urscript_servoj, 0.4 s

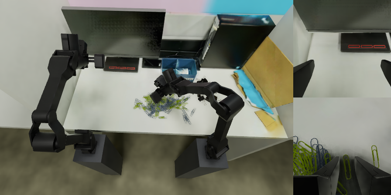R joints 35 106 57 -4 -8 -10, 347 -36 18, 40 45 -80, 74 -67 -1, 19. L joints 0 70 73 -45 -1 1, 353 313 262, 74 2 -67, 1 -100 -2, 86. Camera -181 14 830, 51 2 -86, 4 -100 0
servoj([0.6132, 1.8580, 0.9943, -0.0671, -0.1376, -0.1758]) # right
rq_move(197) # right
servoj([0.0030, 1.2286, 1.2769, -0.7792, -0.0124, 0.0091]) # left
rq_move(0) # left

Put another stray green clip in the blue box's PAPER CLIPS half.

servoj([0.6141, 1.8710, 0.9780, -0.0366, -0.1354, -0.1747]) # right
rq_move(217) # right
